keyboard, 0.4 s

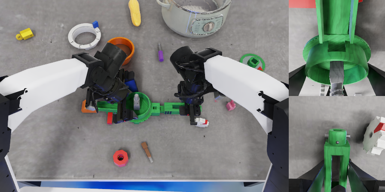R 137 679 314, 0 100 0, -1 0 -100, 30. L -15 658 316, 50 86 -1, 0 1 100, 84. Camera 706, 1 89 46, 100 -2 0

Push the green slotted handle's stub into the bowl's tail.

R> a12 f1 x30 L> x40
